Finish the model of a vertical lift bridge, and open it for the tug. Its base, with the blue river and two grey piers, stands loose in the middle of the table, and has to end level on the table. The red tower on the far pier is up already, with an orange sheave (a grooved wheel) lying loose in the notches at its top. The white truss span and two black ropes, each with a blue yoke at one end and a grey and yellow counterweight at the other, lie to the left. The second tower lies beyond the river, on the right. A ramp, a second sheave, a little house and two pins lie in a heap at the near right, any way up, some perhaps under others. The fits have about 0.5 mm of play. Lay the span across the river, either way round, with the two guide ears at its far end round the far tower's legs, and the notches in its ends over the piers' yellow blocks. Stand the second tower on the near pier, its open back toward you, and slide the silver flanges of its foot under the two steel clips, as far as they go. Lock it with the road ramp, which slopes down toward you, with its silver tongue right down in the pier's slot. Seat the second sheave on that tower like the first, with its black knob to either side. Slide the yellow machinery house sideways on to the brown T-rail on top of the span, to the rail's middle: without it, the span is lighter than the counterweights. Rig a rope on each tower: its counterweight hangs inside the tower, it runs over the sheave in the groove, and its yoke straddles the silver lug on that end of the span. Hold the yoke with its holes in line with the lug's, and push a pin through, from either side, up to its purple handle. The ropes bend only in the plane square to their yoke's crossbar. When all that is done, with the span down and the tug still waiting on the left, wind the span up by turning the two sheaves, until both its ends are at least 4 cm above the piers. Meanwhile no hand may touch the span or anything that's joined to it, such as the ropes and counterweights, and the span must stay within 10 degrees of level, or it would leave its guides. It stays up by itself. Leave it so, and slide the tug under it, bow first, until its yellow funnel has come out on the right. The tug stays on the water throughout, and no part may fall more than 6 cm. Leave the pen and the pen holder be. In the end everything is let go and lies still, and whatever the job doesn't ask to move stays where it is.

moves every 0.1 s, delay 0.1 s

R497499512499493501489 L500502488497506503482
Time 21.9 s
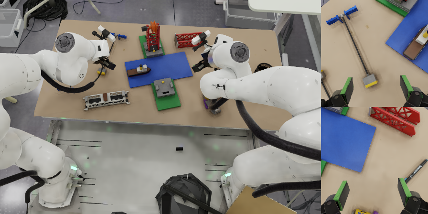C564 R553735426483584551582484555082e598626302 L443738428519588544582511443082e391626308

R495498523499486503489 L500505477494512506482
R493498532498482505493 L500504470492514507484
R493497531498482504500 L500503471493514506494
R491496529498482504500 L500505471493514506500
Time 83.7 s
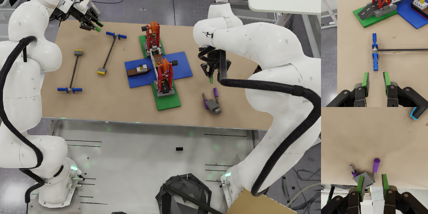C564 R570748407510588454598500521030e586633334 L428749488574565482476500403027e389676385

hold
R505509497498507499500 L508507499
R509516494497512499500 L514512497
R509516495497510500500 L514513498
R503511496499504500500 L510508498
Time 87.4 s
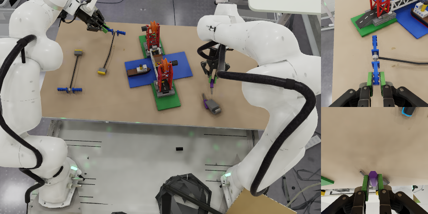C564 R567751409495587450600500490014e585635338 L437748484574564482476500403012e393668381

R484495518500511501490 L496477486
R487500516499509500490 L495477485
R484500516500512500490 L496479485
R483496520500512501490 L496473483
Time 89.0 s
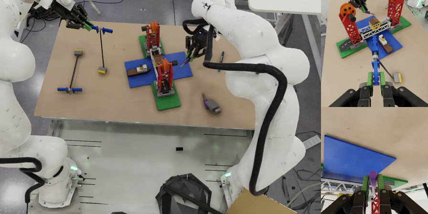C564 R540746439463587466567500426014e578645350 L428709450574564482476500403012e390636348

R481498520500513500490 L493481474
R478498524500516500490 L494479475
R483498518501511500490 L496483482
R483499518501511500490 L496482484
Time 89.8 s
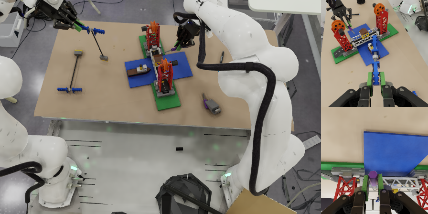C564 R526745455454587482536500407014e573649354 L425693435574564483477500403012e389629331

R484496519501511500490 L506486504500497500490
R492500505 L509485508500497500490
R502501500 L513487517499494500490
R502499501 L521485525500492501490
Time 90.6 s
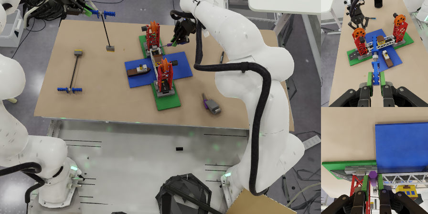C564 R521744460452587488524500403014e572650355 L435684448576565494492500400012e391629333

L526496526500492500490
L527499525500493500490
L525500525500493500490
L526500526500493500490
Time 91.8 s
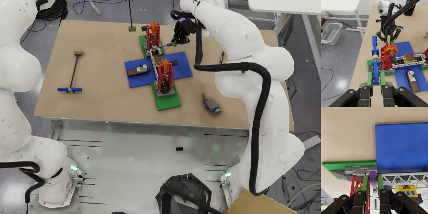C564 R521744460452587488524500403014e572650355 L463683471576564512515500401012e398634344

L532501515500495501490
L519499515500496501490
L510498510
L512499506500498500490
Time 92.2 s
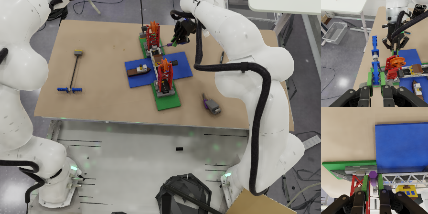C564 R521744460452587488524500403014e572650355 L474684476575565516521500402012e401636348

L512499504
L512498503
L510498503
L508499503500499501490
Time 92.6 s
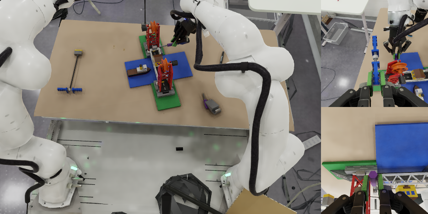C564 R521744460452587488524500403014e572650355 L478684477575564517522500403012e403637349

L506499502
L506499501
L506499501501499500490
L507499502
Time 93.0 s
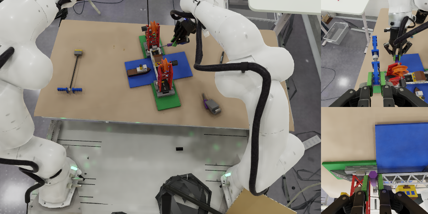C564 R521744460452587488524500403014e572650355 L481684478574565517523500403012e404637350

L506499501
L502498500
hold
hold
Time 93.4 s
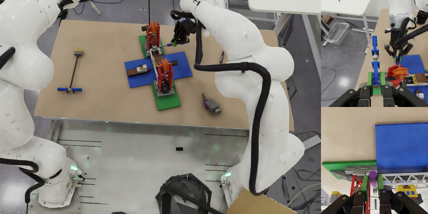C564 R521744460452587488524500403014e572650355 L482684478574565518524500403012e404637350

hold
hold
hold
hold
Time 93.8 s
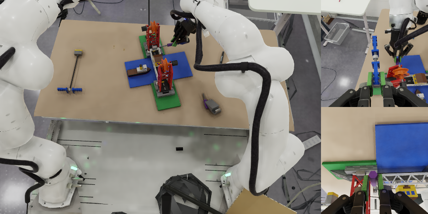C564 R521744460452587488524500403014e572650355 L482684478574565518524500403012e404637349

L502502492
L504504485
L505506480500499499490
L504505482
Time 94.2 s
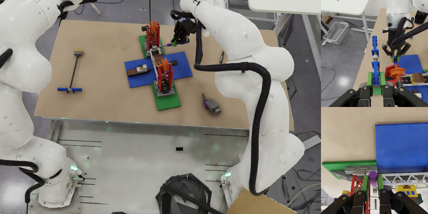C564 R521744460452587488524500403014e572650355 L483685474574565518524500403012e404636347

L504505484
L504504485
L505504484
L504505484
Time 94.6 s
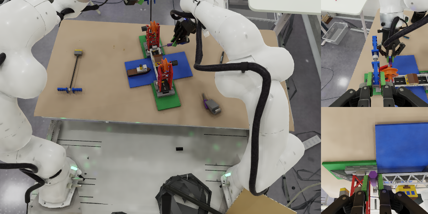C564 R521744460452587488524500403014e572650355 L485686468574564519525500403012e403633341

L506508477
L507511472
L508514468
L507515470
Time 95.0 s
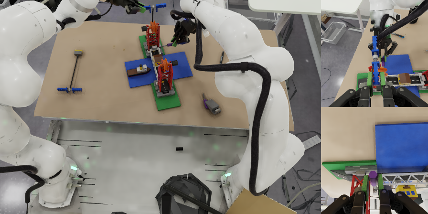C564 R521744460452587488524500403014e572650355 L488690458574564519524500403012e402631335

L506520473
L506523475
L505528480
L504528483
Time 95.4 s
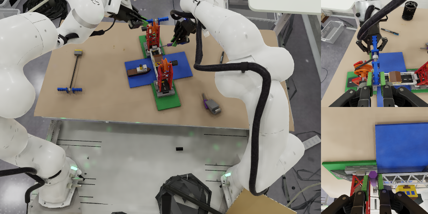C564 R521744460452587488524500403014e572650355 L490699447574564519525500403012e401629328

L503531489
L502533492
L501535499
L500535504
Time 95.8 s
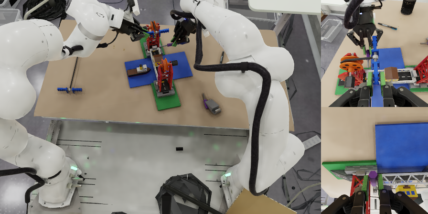C564 R521744460452587488524500403014e572650355 L491711443574564519525500403012e402629329

L499533509
L498530510
L499519508
L499514508
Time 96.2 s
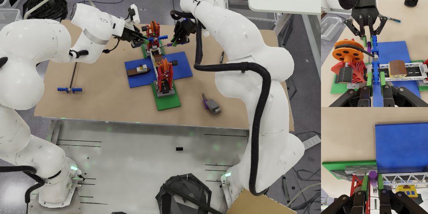C564 R521744460452587488524500403014e572650355 L490724446574564519525500403012e405631336

L498513509
L498517511
L498515509
L500507504
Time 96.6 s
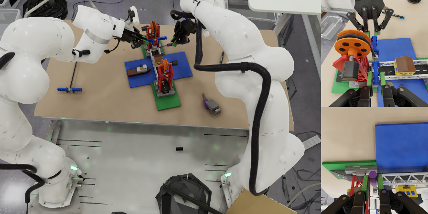C564 R521744460452587488524500403014e572650355 L489729450574564519525500403012e406633340

L500506502
L500508502
L500511502
L500510502
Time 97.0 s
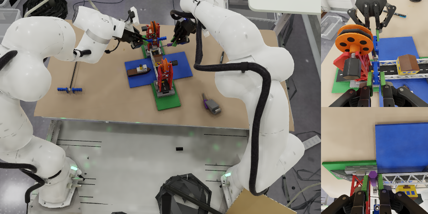C564 R521744460452587488524500403014e572650355 L489731451574564519525500403012e406634342

L500509502
L499509503
L499507502
L500504501
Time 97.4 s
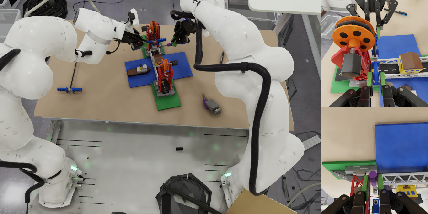C564 R521744460452587488524500403014e572650355 L489734452574564519525500403012e407635344

hold
hold
hold
hold
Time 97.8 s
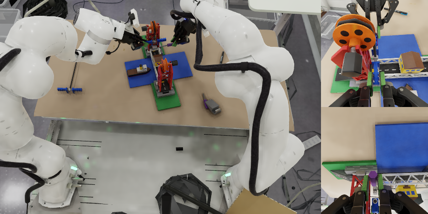C564 R521744460452587488524500403014e572650355 L489734452574564519525500403012e407635344

L500502500
hold
hold
hold
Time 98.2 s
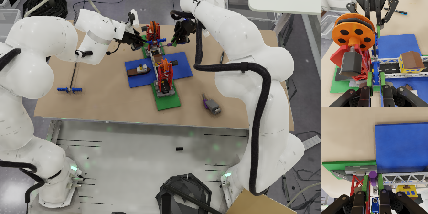C564 R521744460452587488524500403014e572650355 L489735452574564519525500403012e407635345

hold
hold
hold
hold
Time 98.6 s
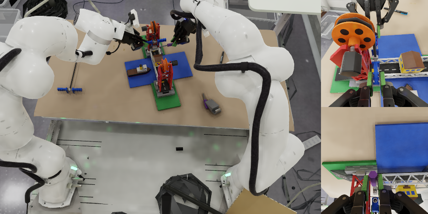C564 R521744460452587488524500403014e572650355 L489735452574564519525500403012e407635345

hold
hold
hold
L499504499
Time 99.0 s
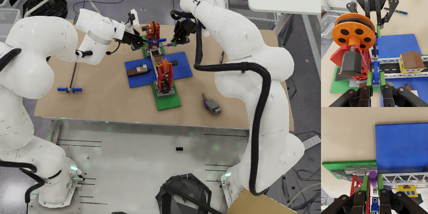C564 R521744460452587488524500403014e572650355 L489735452574564519525500403012e407635345

L498508499
L498510499
L498508500
L499506500
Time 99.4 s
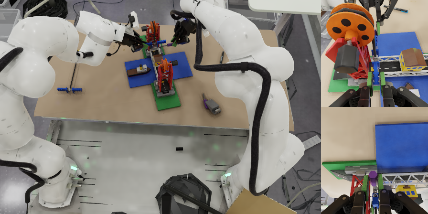C564 R521744460452587488524500403014e572650355 L489738452574564519525500403012e408636346

L499507500
L500508500
L500508500
L500504500
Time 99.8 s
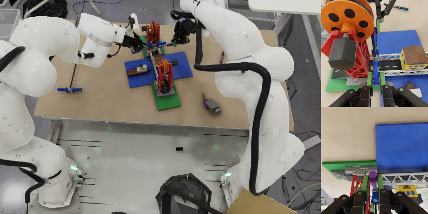C564 R521744460452587488524500403014e572650355 L489741452575564519525500403012e408637347

hold
hold
hold
hold
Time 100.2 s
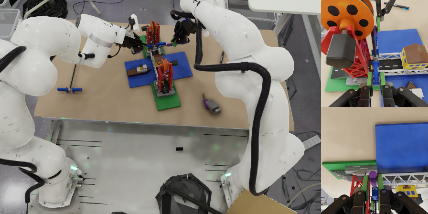C564 R521744460452587488524500403014e572650355 L489741452574564519525500403012e408637348

hold
hold
hold
hold
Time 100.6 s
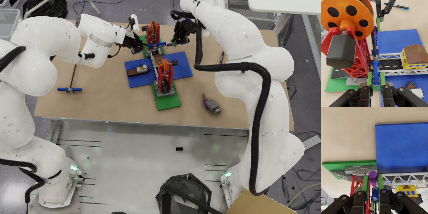C564 R521744460452587488524500403014e572650355 L489741452575564519525500403012e408637347

hold
hold
hold
hold
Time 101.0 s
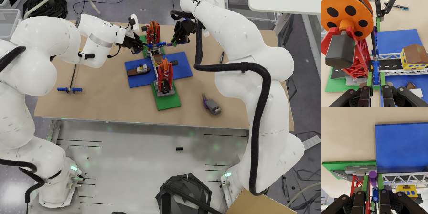C564 R521744460452587488524500403014e572650355 L489741452575564519525500403012e408637347

hold
R498500499
R496500498
R494499498
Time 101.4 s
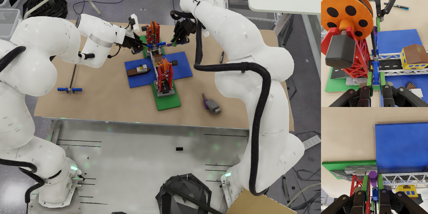C564 R521744460452587488525500403014e572650355 L489741452574564519525500403012e408637347

R495499498
R495499498
R495499498
R494499498
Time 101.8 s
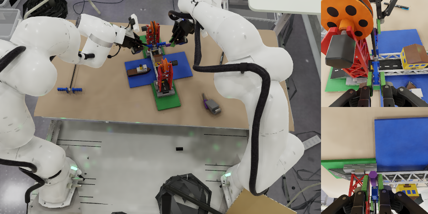C564 R519744459452587488525500403014e571650354 L489741452574564519525500403012e408637347

R494499498
R494499498
R493500498
R493500498
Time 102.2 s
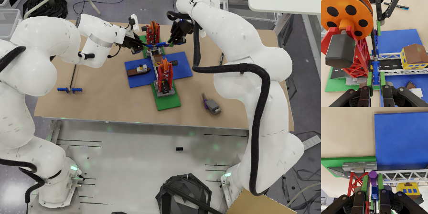C564 R517743459452587488525500403014e570650354 L489741452574564519525500403012e408637347

R494500498
R496500498
R498500499
hold
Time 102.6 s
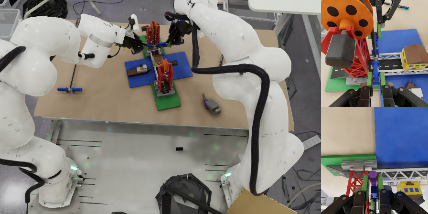C564 R515743458452587488524500403014e570650354 L488741452574564519525500403012e408637347

hold
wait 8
R496500498
R493500498
R491500497
